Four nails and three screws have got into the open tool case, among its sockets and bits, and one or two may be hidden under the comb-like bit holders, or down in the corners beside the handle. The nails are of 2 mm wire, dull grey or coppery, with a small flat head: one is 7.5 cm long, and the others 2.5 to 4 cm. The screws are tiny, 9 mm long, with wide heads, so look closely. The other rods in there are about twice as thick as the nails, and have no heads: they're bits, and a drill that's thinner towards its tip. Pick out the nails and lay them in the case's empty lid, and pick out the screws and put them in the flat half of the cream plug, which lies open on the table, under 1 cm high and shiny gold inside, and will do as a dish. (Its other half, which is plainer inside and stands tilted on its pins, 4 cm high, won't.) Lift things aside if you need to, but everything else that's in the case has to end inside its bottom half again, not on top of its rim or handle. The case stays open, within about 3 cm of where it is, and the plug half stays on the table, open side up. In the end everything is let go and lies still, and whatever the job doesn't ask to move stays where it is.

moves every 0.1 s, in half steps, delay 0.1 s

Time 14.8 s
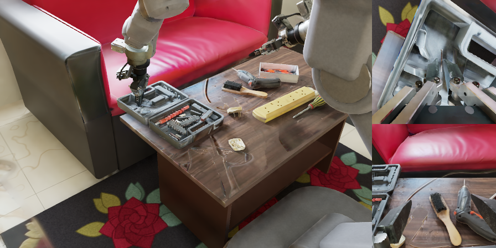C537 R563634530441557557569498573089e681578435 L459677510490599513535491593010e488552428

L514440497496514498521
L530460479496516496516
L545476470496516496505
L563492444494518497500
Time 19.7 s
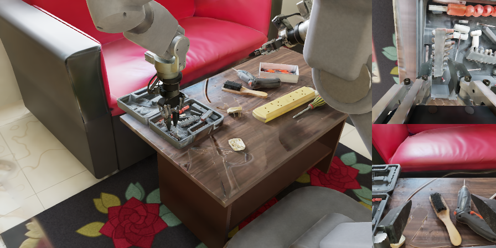C537 R563634530441557557569498573089e681578435 L489675471499600501571500571025e471549398

L505510493498500500506e501498510
L506504497
hold
L504502500
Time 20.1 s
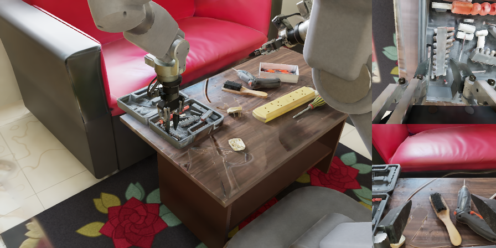C537 R563634530441557557569498573089e681578435 L489676470499600501570500571031e471549399

L504502500
hold
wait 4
L500484502
L502468504500502500500
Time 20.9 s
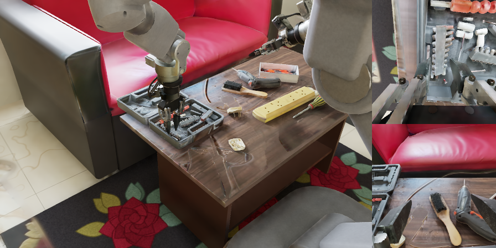C537 R563634530441557557569498573089e681578435 L490676470499600500571500571031e471548400

L510470519500504500480
L521480532500506500480
L523500534500504500485
L515516527500502500495
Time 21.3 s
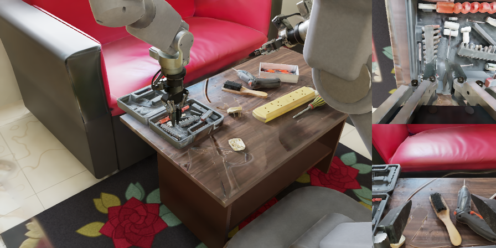C537 R563634530441557557569498573089e681578435 L493672474499600500573500568013e471547402

L503514510
L500508500
L498502498
hold
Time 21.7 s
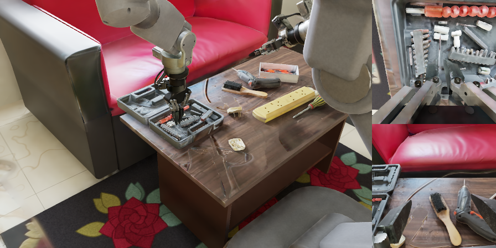C537 R563634530441557557569498573089e681578435 L494674476499600500573501568011e473549405

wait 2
L502512496
L504524496
L504524498
L502518496
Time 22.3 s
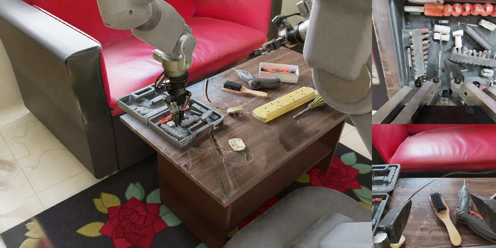C537 R563634530441557557569498573089e681578435 L495676476499600500573500568011e473550405

L498512498
L500510498
L500510498e499492510
L500510498e499490510
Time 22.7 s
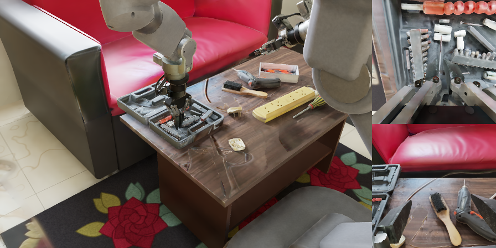C537 R563634530441557557569498573089e681578435 L495679475500600500573500568011e474551406

L494504501500500502489
L496500502502500500489
L498500502502500500494
L496500498
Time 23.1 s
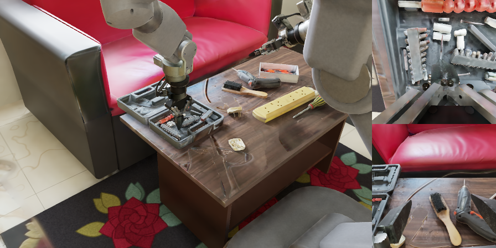C537 R563634530441557557569498573089e681578435 L495680476500600501573500568001e474550407

hold
hold
L498488500
L498476500
L500466502
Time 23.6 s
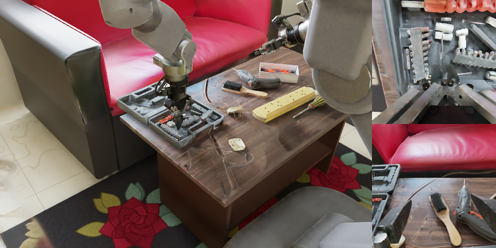C537 R563634530441557557569498573089e681578435 L495679475499600500573500568001e474549406

L501460506
L503462508
L503466508
L502482504
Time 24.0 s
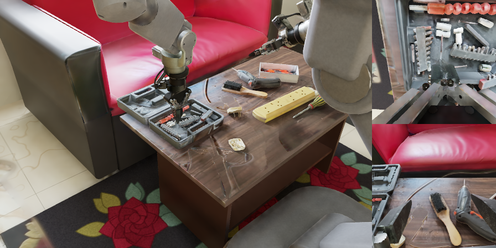C537 R563634530441557557569498573089e681578435 L495672475499600500573500568001e471546405

L501492506e497490506
L500498504e499492506
L500498504
L504500502
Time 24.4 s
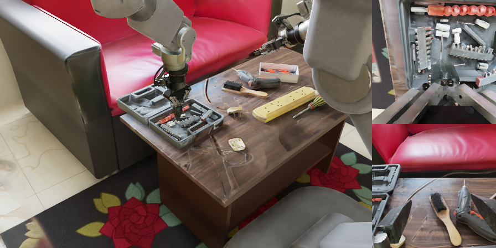C537 R563634530441557557569498573089e681578435 L494670475499600500573500568001e470544405

L504500502
L504500502
L502500502
hold
hold
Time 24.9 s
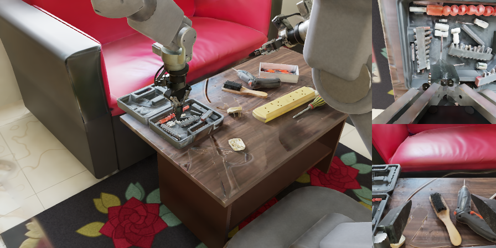C537 R563634530441557557569498573089e681578435 L495670475499600501573500568001e471544406

hold
L497500508500508500500
L494498517500518502500
L483496534500536504500
L478496546501552506500
L471496559503560506499
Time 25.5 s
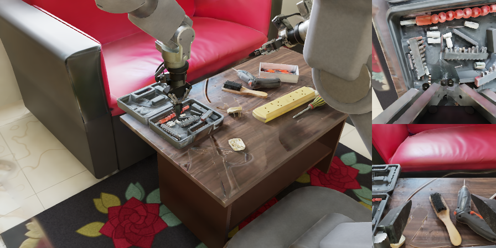C537 R563634530441557557569498573089e681578435 L493670482498600502588501547001e472541413

L468496561503564506499e518446583
L461496560501564508499e526422604
L453494559501568512500
L451494557501568512500
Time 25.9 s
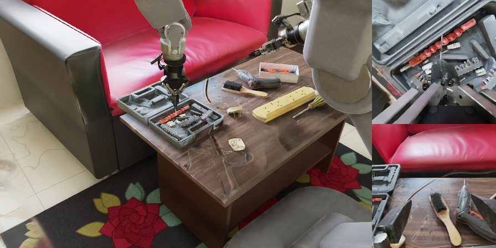C537 R563634530441557557569498573089e681578435 L490670494498600505600502506001e476533427

L457496556501566510500e545464570
L462494562501566510500e549470570
L456492562501566512500
L459498556503560508500
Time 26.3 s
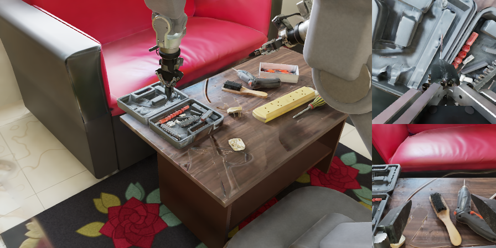C537 R563634530441557557569498573089e681578435 L485669507496600508590507457001e485527440

L465502550503558508499
L469522533501536508500
L482542520500516504500e526564500
L490552505e519574488
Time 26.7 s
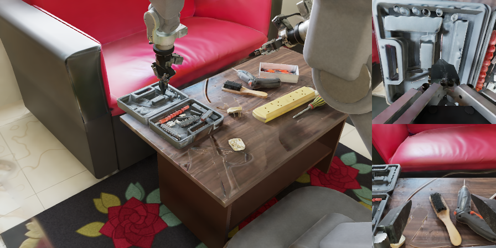C537 R563634530441557557569498573089e681578435 L479672516494599511568512428001e493531446

L498550502
L498528502500498500514
L500512502500498500509
L498500504500498500507
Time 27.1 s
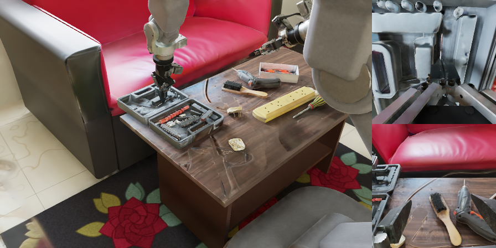C537 R563634530441557557569498573089e681578435 L479679516495599511569512428009e496540445

hold
hold
hold
hold
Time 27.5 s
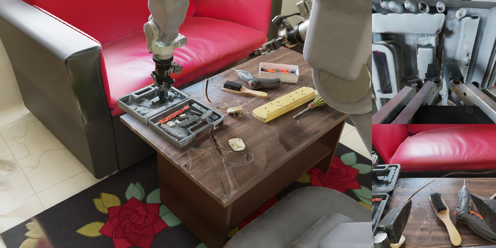C537 R563634530441557557569498573089e681578435 L479678517495599511569511429009e496540445

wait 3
L500482500500502498500
L500462500
L503446490501504494500
L512442477501508490500e438446466
L525464449499510488500e435460452
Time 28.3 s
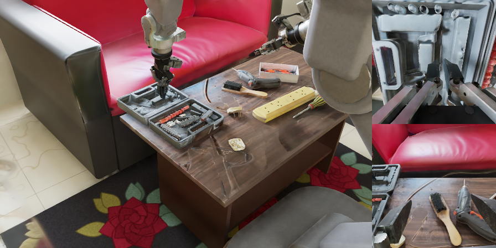C537 R563634530441557557569498573089e681578435 L479670513498599511567509426009e489533442

L542482440499510486500
L551496423499512486500
L548496415499512488500
L537510424497508490500e463500447
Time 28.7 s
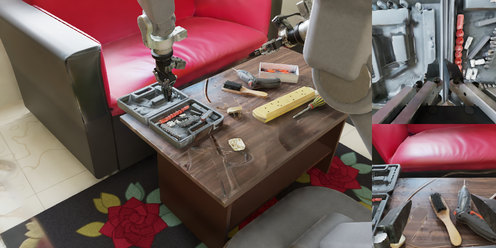C537 R563634530441557557569498573089e681578435 L486668502507599510563504423009e479528434

L533522441497508490500e476518458
L525534469499502492500
L513542487
L504526500
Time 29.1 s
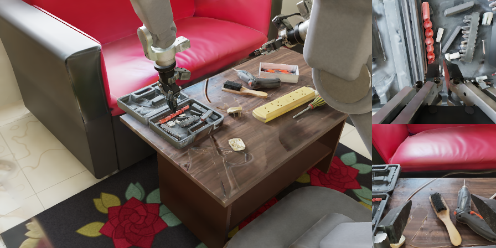C537 R563634530441557557569498573089e681578435 L491675492512599509560500420009e475530427

L498508500
L496498502
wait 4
L500508502
L502520500
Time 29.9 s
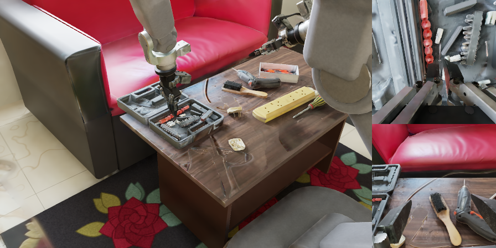C537 R563634530441557557569498573089e681578435 L491676492512599509560500420009e476532428

L504522498
L504518498
L500514500
L502512498
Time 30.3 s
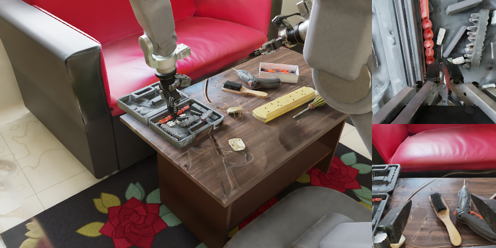C537 R563634530441557557569498573089e681578435 L491679492512599509560500420009e477535428

L504512496e501518492
L504512496e501518490
L506508495500500500491
L505506493498500500491
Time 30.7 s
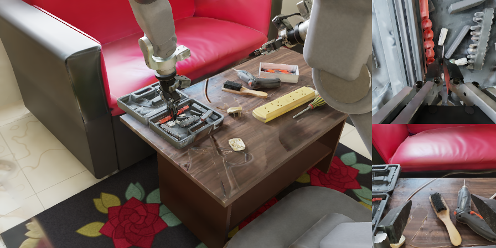C537 R563634530441557557569498573089e681578435 L490680493511599510560501420005e478537427

L505506491498500500495
L503504494
L504504496
L504504496
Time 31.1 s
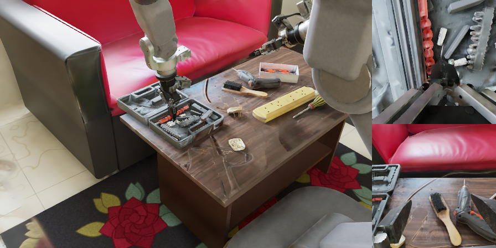C537 R563634530441557557569498573089e681578435 L491680492511599509560501420001e478536427

L504492496
L504480496
L502464498
L500454500
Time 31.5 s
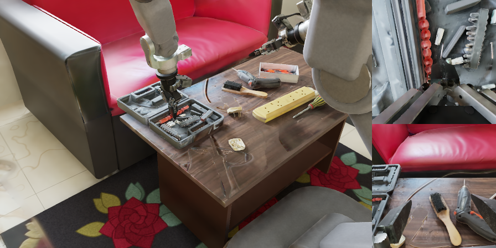C537 R563634530441557557569498573089e681578435 L491678492511599509560500420001e477535426

L502458502
L502464504e485484485
L504480502e491494487
L504492502
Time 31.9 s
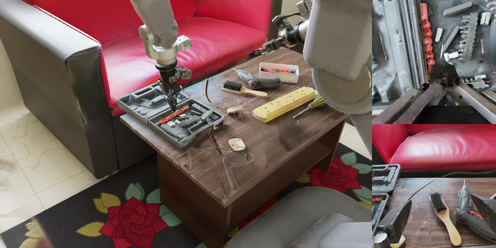C537 R563634530441557557569498573089e681578435 L491671492511599509560501420001e474530424

L504498500
hold
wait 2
L487498509498498500499
L476496518496496502499
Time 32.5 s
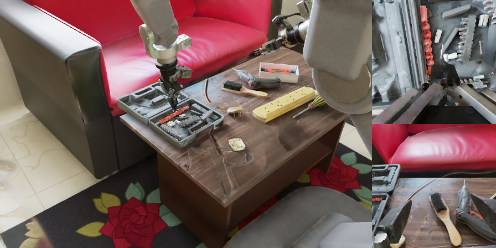C537 R563634530441557557569498573089e681578435 L491670492511599508560499420001e474530425

L450494541497492506499
L433492555493490511499
L419494560493488513499
L421496558493488511499
